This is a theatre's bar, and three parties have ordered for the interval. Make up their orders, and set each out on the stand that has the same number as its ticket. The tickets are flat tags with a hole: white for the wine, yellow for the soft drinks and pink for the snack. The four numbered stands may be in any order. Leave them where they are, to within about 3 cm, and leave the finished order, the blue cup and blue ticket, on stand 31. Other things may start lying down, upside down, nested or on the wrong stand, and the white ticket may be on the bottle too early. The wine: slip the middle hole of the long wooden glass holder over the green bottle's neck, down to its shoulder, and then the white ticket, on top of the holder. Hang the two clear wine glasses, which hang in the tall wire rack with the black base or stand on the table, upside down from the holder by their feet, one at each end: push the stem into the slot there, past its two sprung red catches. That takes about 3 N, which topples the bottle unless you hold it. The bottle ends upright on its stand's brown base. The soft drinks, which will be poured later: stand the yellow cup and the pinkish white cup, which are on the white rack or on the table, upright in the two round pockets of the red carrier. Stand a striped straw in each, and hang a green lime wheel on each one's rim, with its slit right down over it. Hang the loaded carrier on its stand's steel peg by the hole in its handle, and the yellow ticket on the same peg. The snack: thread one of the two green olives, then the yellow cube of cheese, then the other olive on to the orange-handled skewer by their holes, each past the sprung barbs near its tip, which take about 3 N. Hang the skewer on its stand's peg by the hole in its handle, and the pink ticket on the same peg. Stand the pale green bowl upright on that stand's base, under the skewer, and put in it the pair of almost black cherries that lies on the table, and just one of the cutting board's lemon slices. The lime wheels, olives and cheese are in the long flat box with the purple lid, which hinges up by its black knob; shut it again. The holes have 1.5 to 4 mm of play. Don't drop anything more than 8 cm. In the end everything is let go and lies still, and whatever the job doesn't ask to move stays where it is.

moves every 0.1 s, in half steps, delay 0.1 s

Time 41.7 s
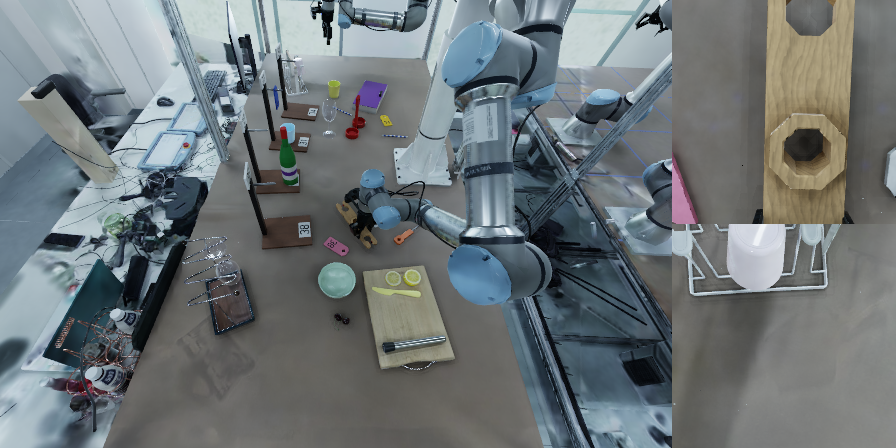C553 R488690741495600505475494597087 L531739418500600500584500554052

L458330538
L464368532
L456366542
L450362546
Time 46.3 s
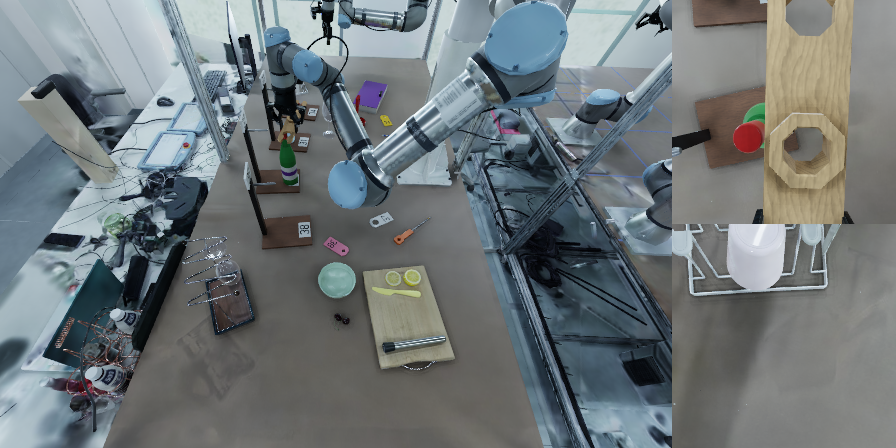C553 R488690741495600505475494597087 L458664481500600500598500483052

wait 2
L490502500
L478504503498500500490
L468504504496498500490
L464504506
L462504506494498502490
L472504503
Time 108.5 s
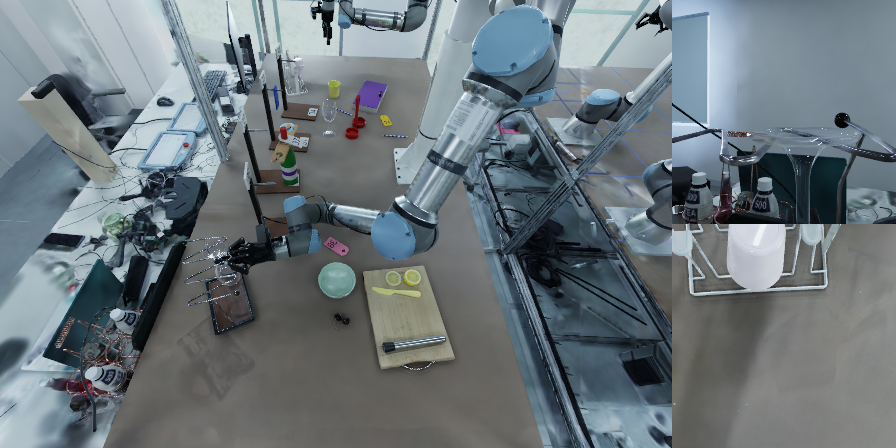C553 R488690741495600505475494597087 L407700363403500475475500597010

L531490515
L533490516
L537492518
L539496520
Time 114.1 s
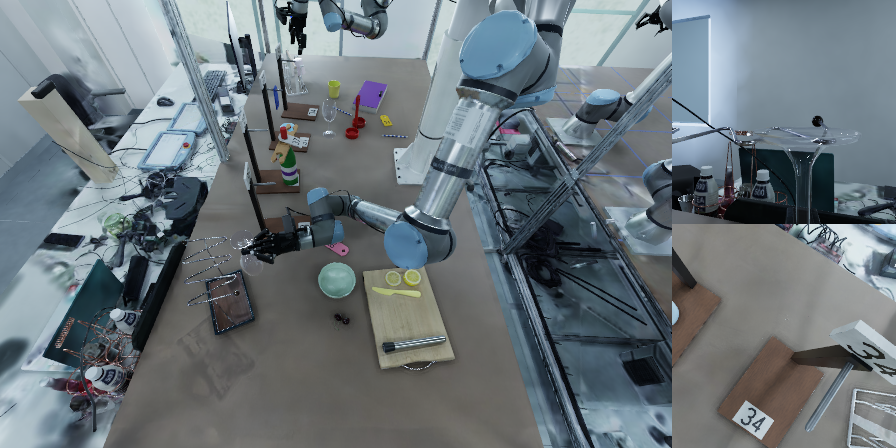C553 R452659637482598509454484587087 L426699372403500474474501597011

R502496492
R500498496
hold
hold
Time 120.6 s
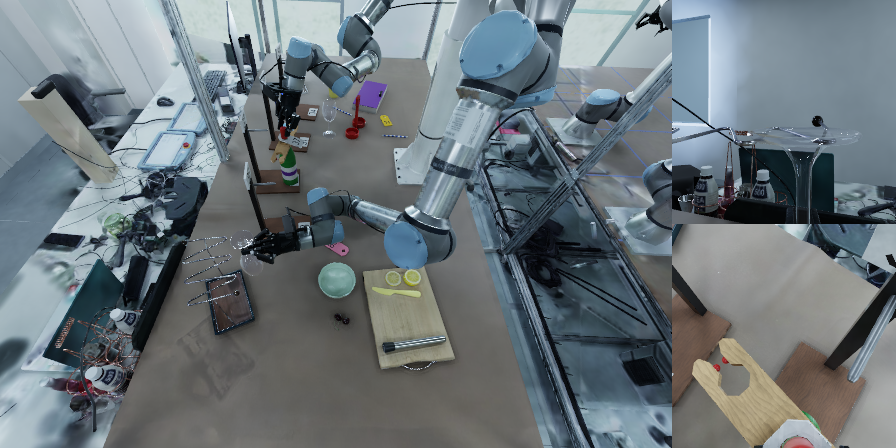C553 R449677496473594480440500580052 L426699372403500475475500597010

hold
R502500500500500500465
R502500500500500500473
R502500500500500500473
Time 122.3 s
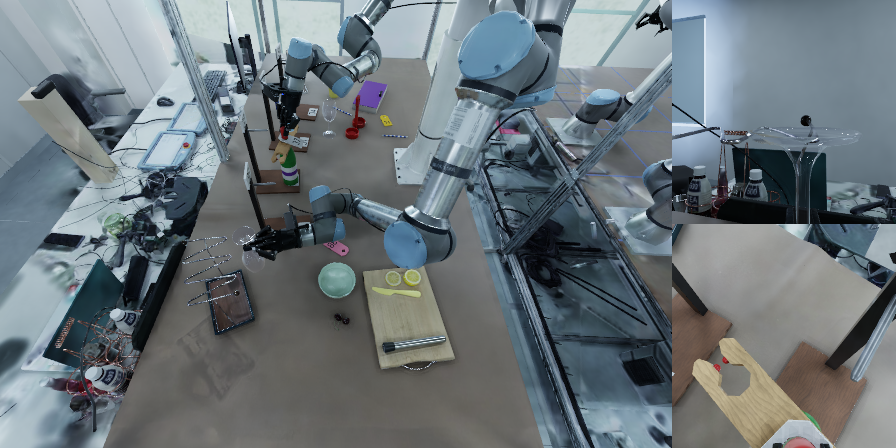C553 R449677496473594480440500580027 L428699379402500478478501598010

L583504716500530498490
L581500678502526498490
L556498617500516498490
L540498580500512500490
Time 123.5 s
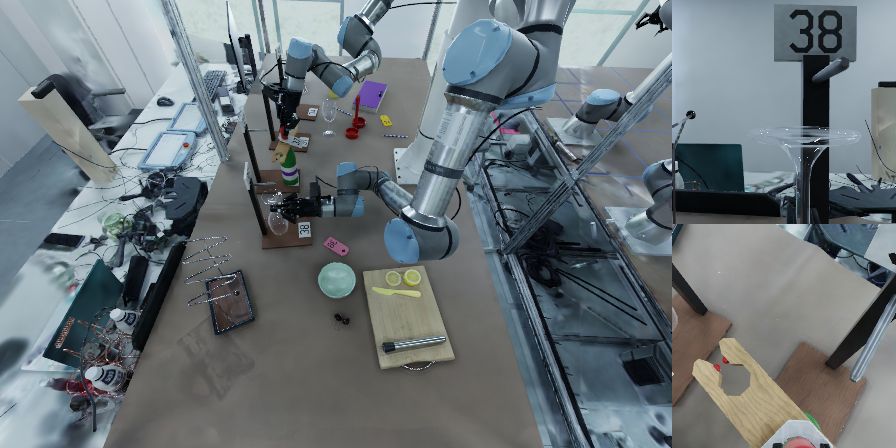C553 R449677496473594480440500580027 L443700417400502496496501600010

L490500549502508498490
L476494663502524500490
L468478778502540502490
L470478754502536502490
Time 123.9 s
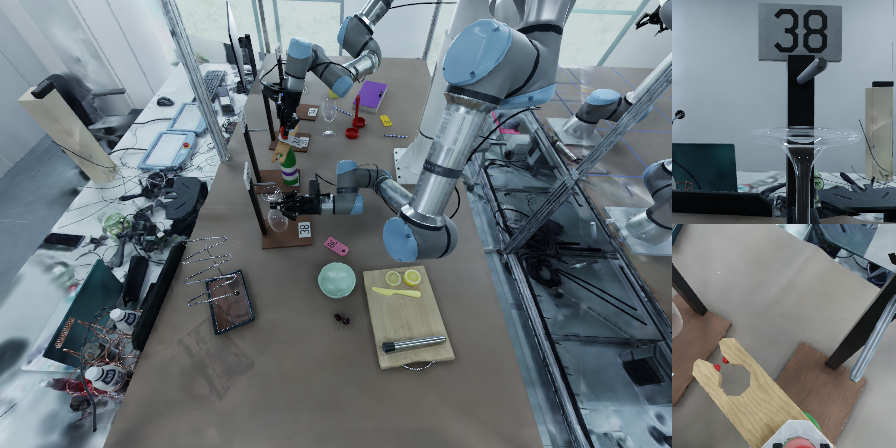C553 R449677496473594480440500580027 L442699424400502500500501600010

L478470747502536504490
L486476669500524504490
L493484608500516502490
L497490560500510502490
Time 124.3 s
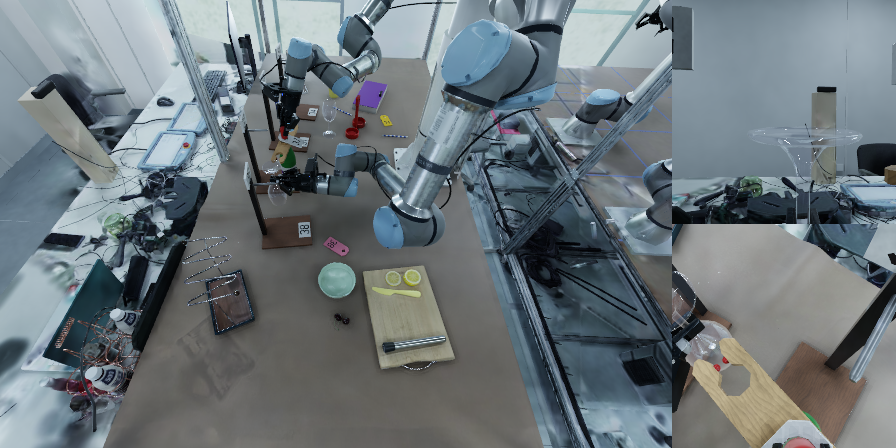C553 R449677496473594480440500580027 L439696454401501514514500599010

L497496528
L499500512
L498500506
hold
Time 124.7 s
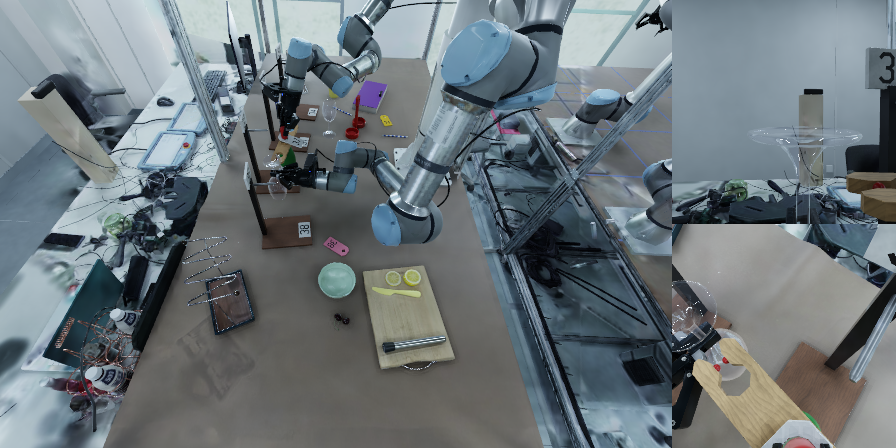C553 R449677496473594480440500580027 L439695459402500518518500598010

hold
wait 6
L502500510
L505500522
L508500534
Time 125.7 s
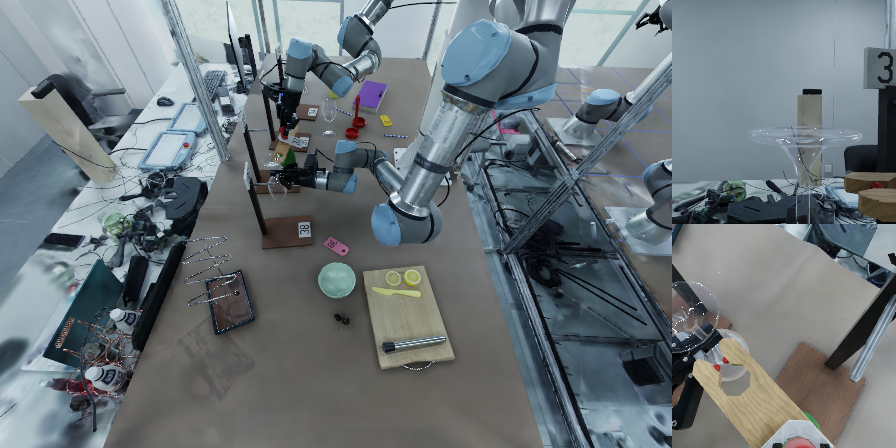C553 R449677496473594480440500580027 L439695459402500518518500598010

L510502542
L512502545
L512502545
L510502542
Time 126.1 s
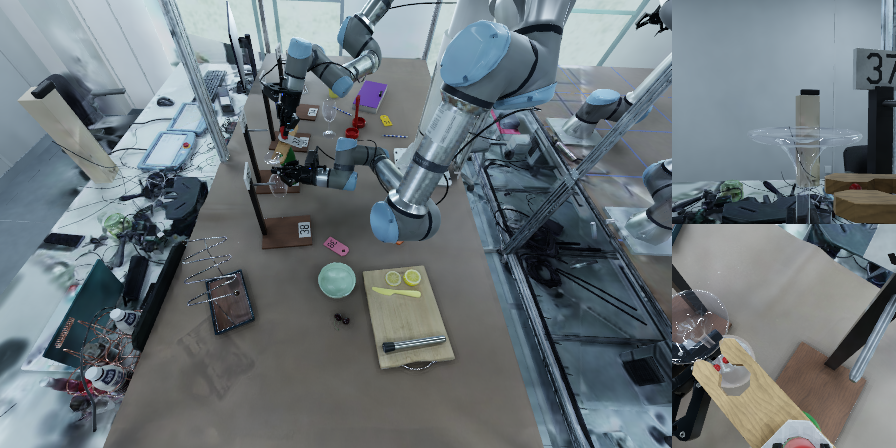C553 R449677496473594480440500580027 L440695463402500517517500598010

L510502540
L508502538
L508502538
L508502536
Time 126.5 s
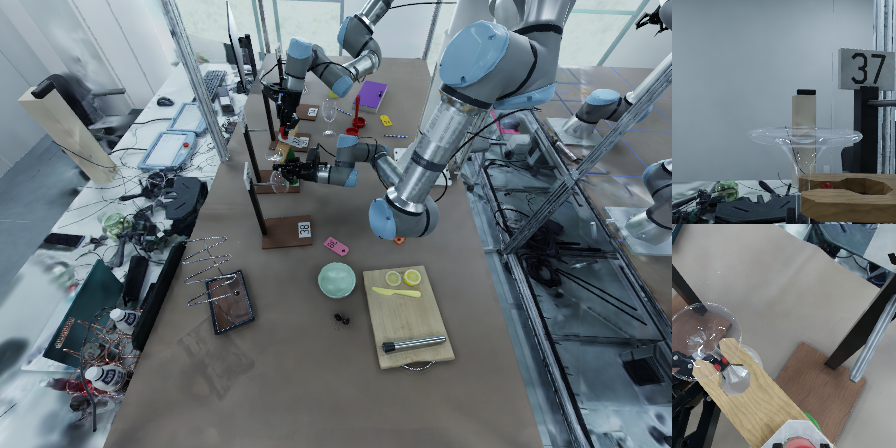C553 R449677496473594480440500580027 L440695468402500517517500598010

L508502536
L507502528
L507502528
L507502528
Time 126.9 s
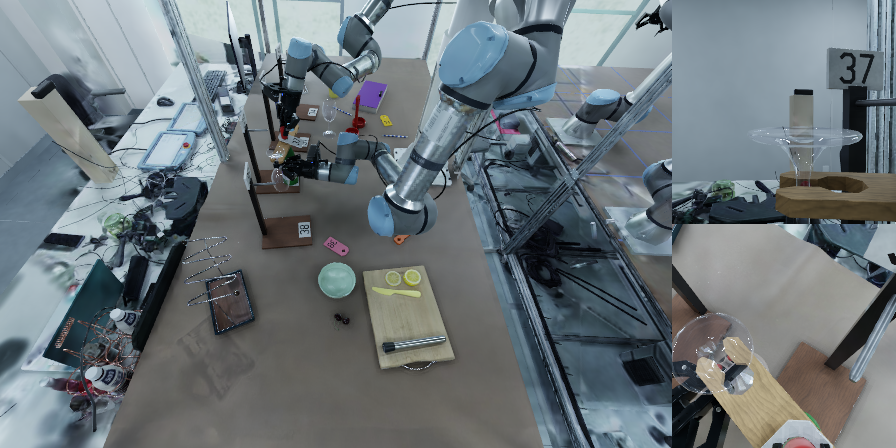C553 R449677496473594480440500580027 L441695471402500517517500598010

L507502524
L507502524
L507502524
L505504522
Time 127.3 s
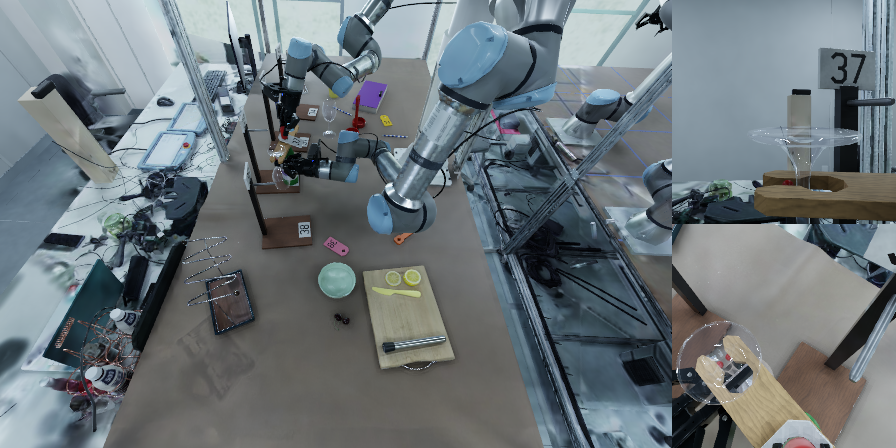C553 R449677496473594480440500580027 L442695474402500517517500598010

L505504520
L505506516
L505508512
L504510508
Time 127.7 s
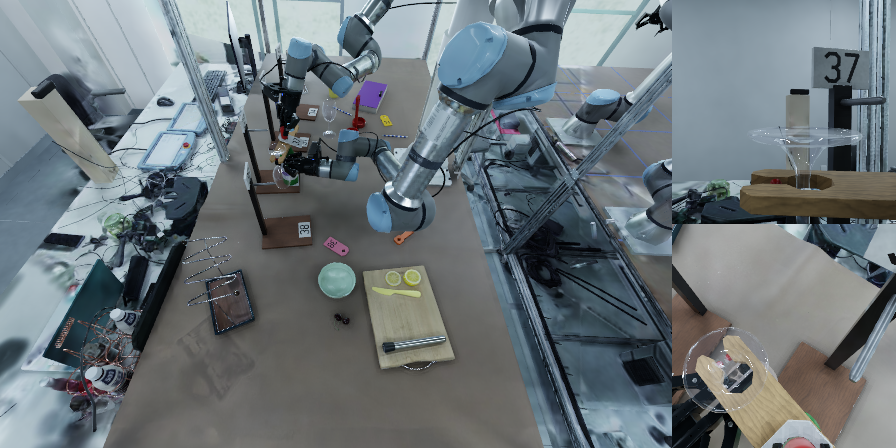C553 R449677496473594480440500580027 L442696476402500517517500598010

L504512508
L502512506
L502512506
L502512506
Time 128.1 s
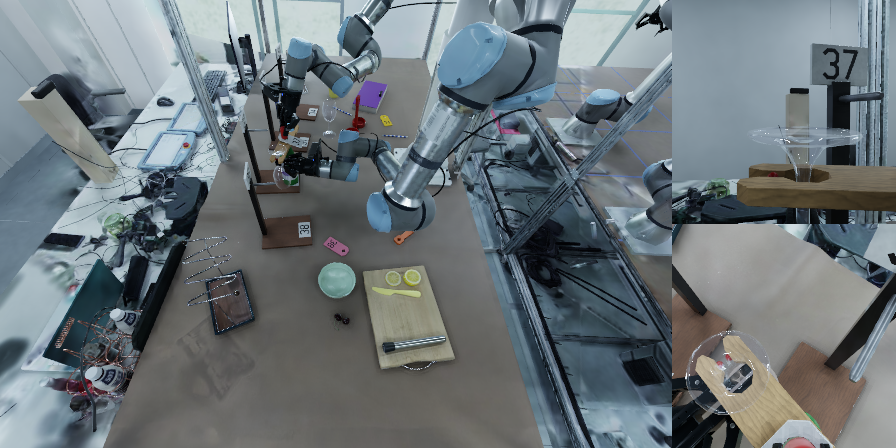C553 R449677496473594480440500580027 L442697476402500517517500598010

L502510506
L504510506
L504510506
L504510506
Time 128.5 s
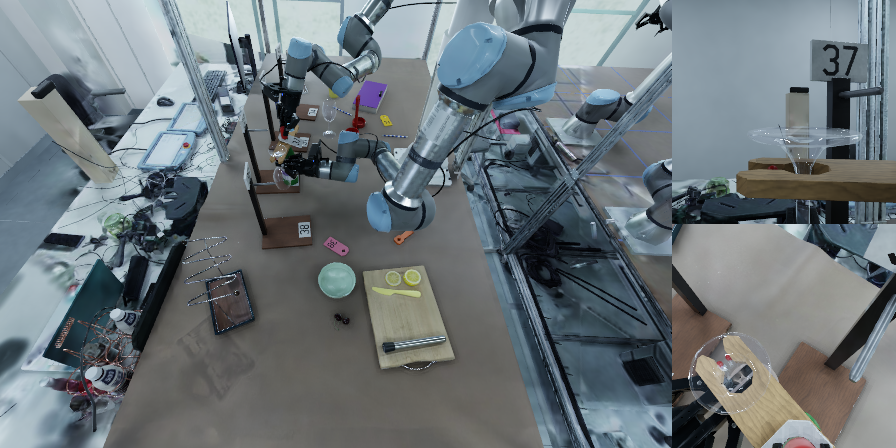C553 R449677496473594480440500580027 L442698476402500517517500598010

L504510506
L502510506
L502510506
L502510506
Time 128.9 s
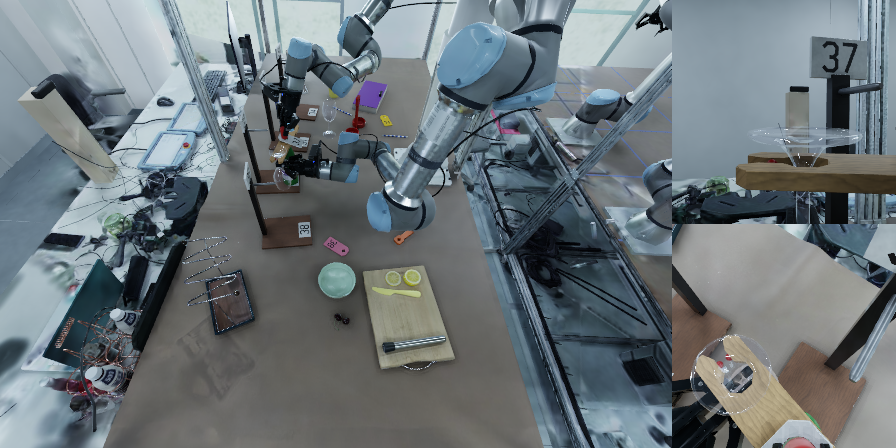C553 R449677496473594480440500580027 L442699476402500517517500598010

L502508506
L504506506500500500529
L504504506500500500529
L504504504500500500529
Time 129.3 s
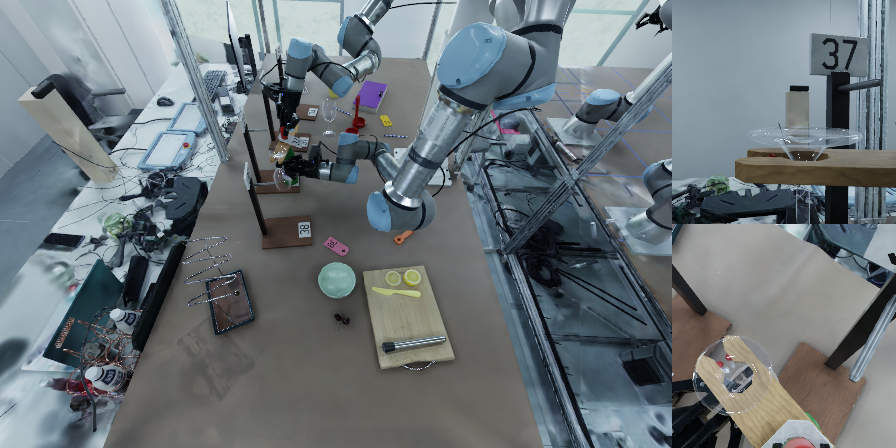C553 R449677496473594480440500580027 L442700476402500517517500598010

L502502504500500500529
L502502504500500500521
L500502502500500500506
hold
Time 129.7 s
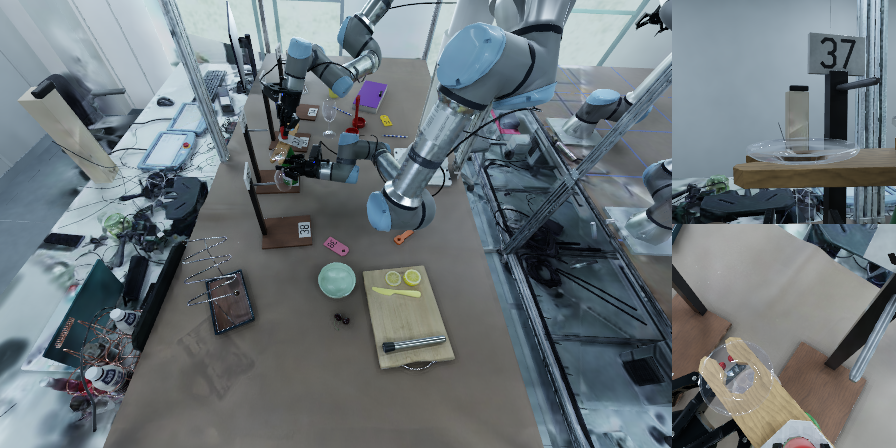C553 R449677496473594480440500580027 L442700477402500517517500598039

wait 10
L528500497
L591502487
L651500475
L665500470
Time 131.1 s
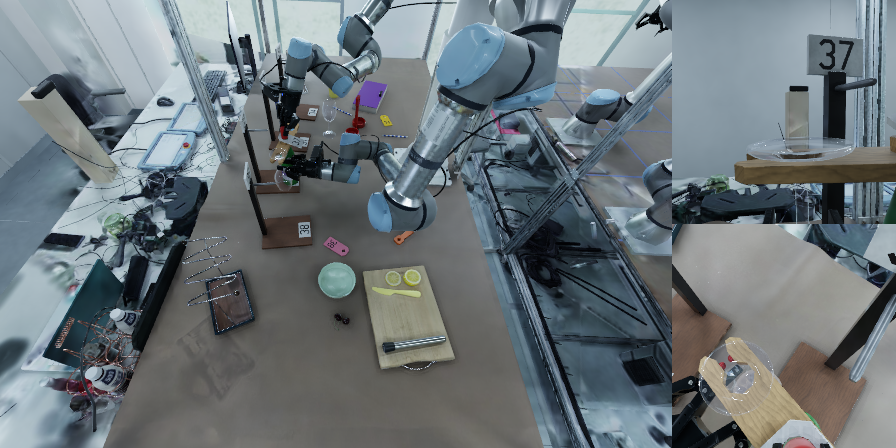C553 R449677496473594480440500580027 L446700476401500517517500599039

L633498473
L587498482
L550498490
L526500495
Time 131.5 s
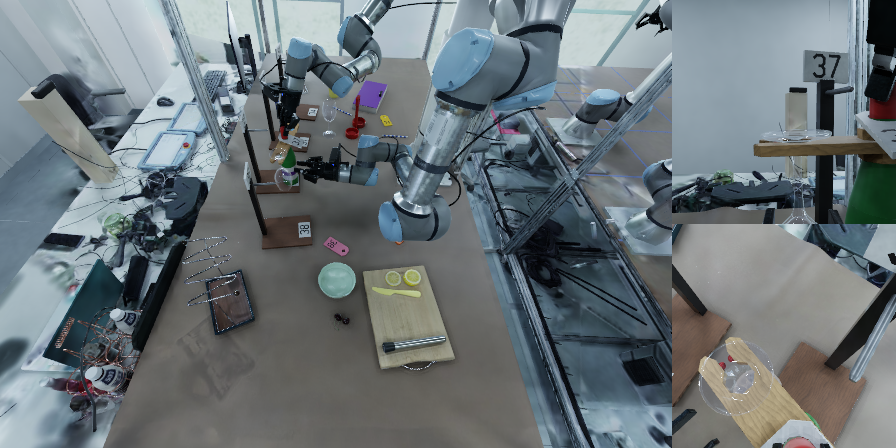C553 R449677496473594480440500580027 L462700473402500517517500598039

L514500497
L508500500
L504500500
hold
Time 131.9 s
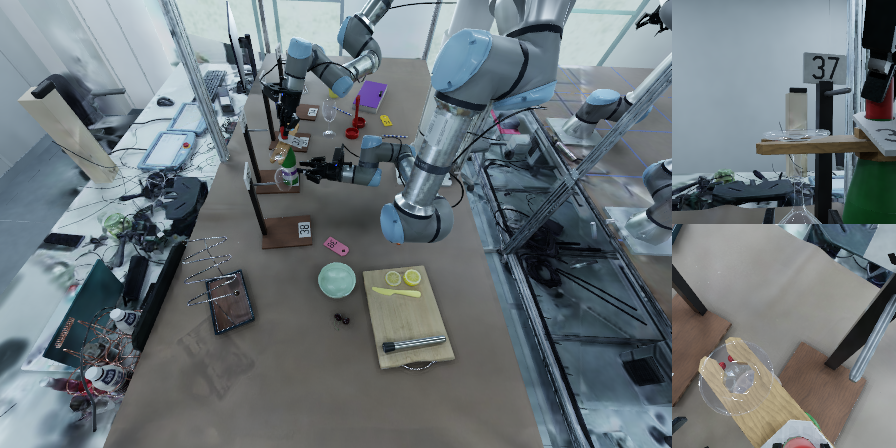C553 R449677496473594480440500580027 L464700473401500517517500599039

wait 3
L498506508500502498500
L496520534500508496500
L494542572502518492500
L494564618502530490500
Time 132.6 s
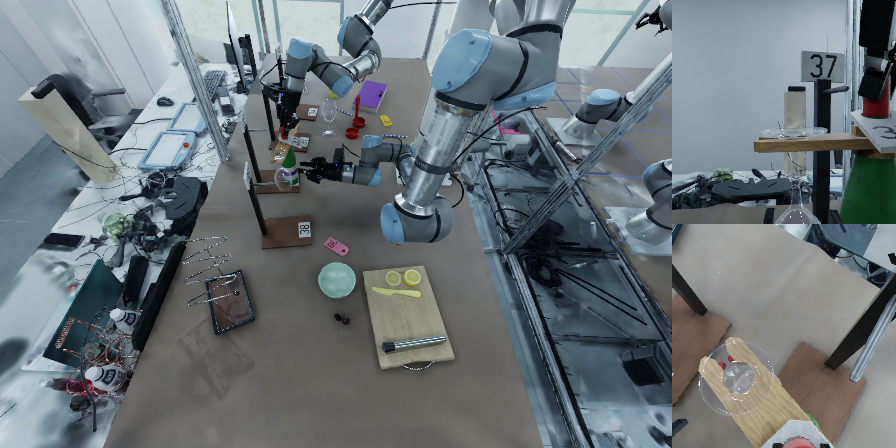C553 R449677496473594480440500580027 L465701474402501518518500598039

L498584666503544486500
L506600710503556486500
L518606745503566486500
L518582697504554490500
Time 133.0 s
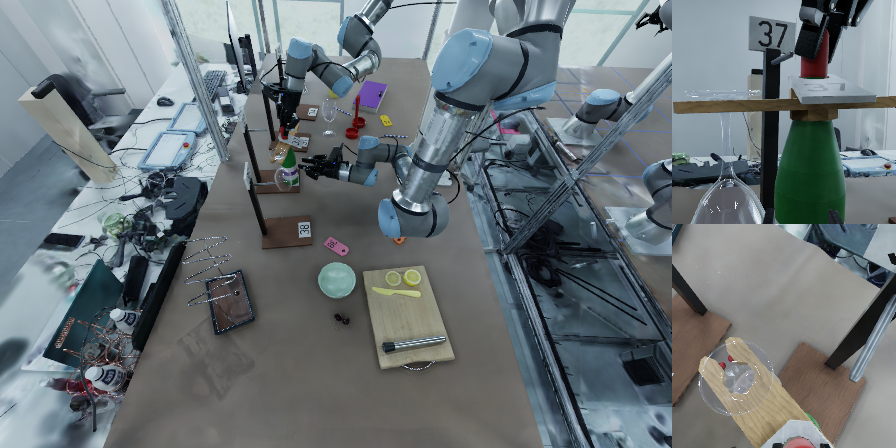C553 R449677496473594480440500580027 L464710492406506534534498594039

L533578715504560492500
L547572728504568494500
L568570753504578496500
L558550701504564498500
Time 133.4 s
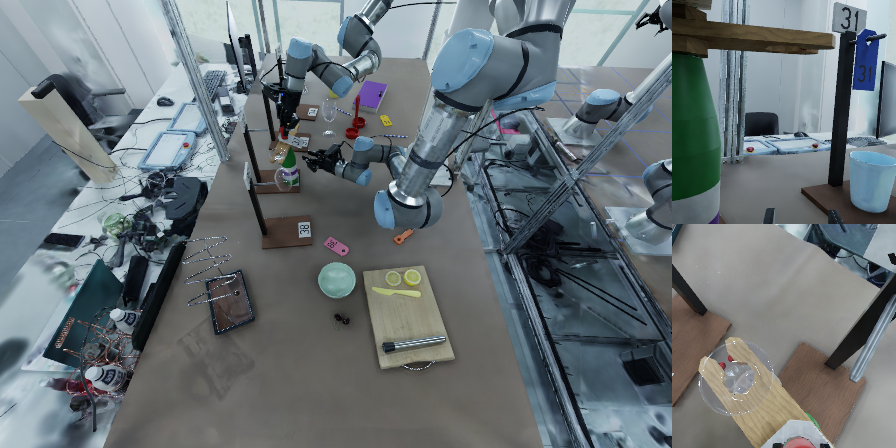C553 R449677496473594480440500580027 L468721519419509557557495582039

L574542705504568502500
L586534700506570506500
L602528701506576510500
L614520695507578514500
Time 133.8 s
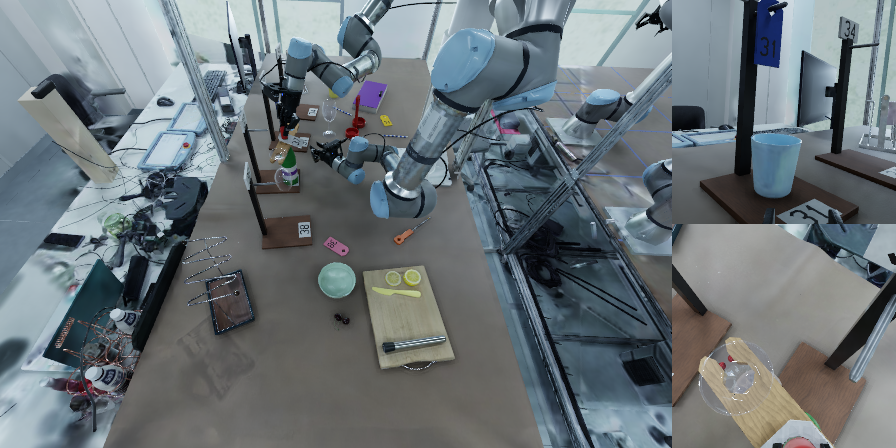C553 R449677496473594480440500580027 L477727545439508579578493562039

L615512673507574516500
L607504643507566516500
L592500612507554514500
L568498577505540512500
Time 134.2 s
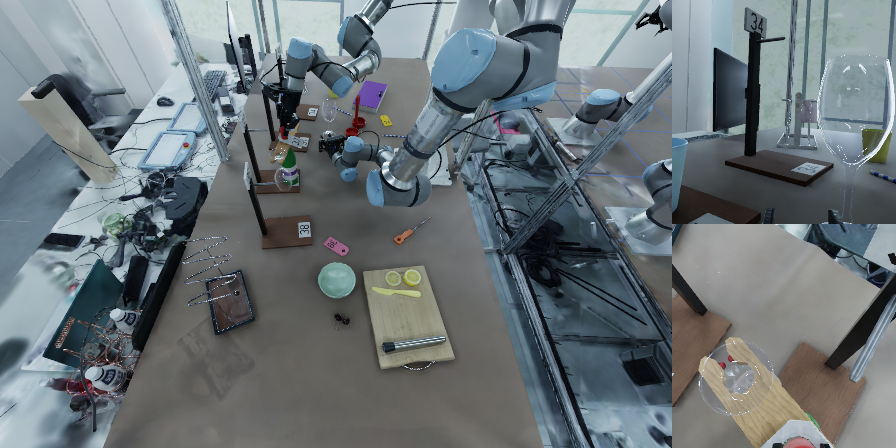C553 R449677496473594480440500580027 L491730566466503594594497534039

L542496548504526508500
L523496527502516506500
L511496513502508502500
L502496508
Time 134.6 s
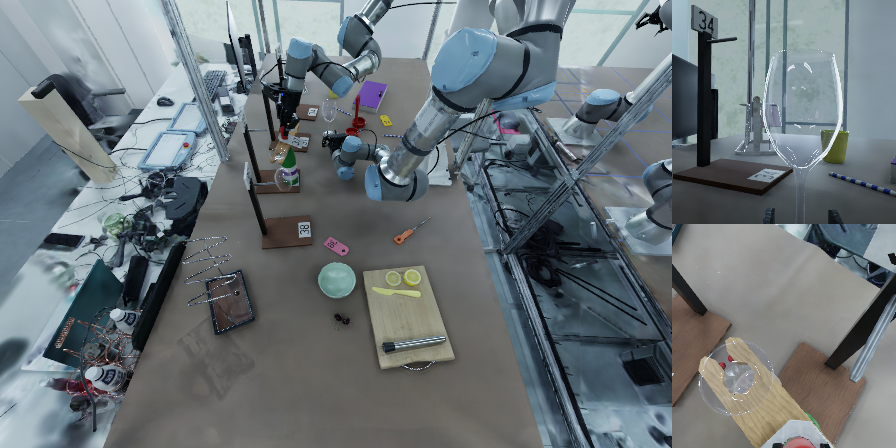C553 R449677496473594480440500580027 L498730574479501598598500521039

L500496504
L498498502
L498498502
hold
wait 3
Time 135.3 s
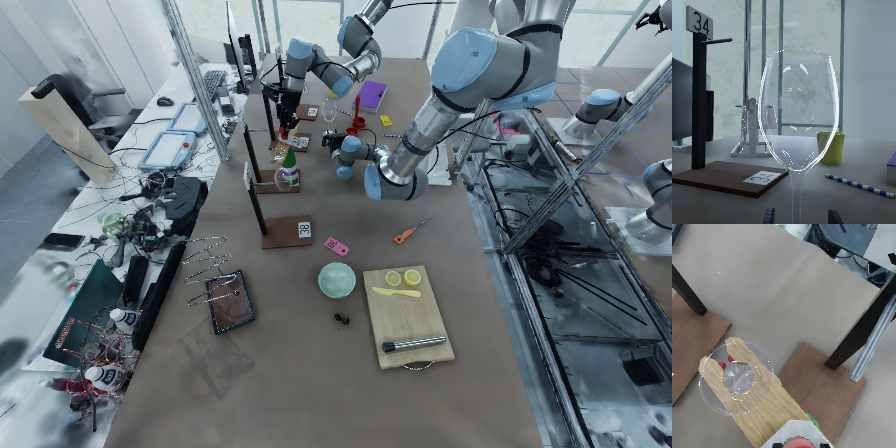C553 R449677496473594480440500580027 L498729574480500598598500520039

L496500510
L493500522
L492500534
L492500532
L492500536
L492500538
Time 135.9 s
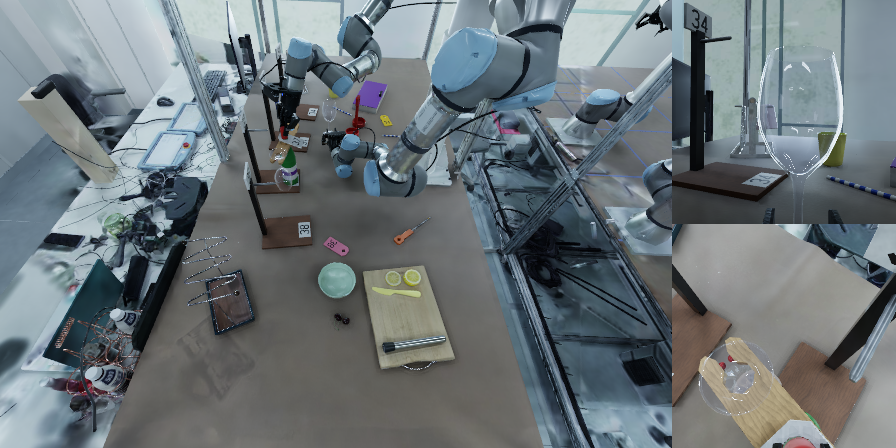C553 R449677496473594480440500580027 L497729578480500598598500520039

L490500543
L490500547
L488500547
L490500547
